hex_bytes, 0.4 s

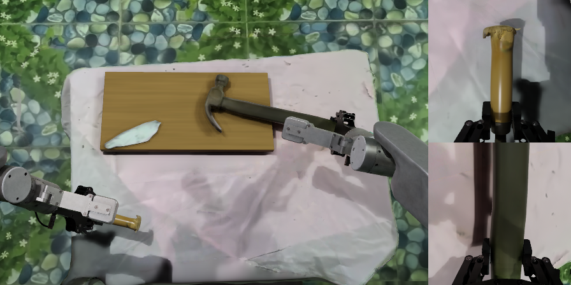R 250 1133 309, -10 89 44, 21 -41 89, 31. L -232 1120 129, 44 89 -11, -23 0 -97, 20. Camera 1180, 0 97 24, 100 0 0

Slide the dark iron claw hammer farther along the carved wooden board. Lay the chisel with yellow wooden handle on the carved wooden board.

AF693191683386A734FFF8007FF7FB800800800FFF
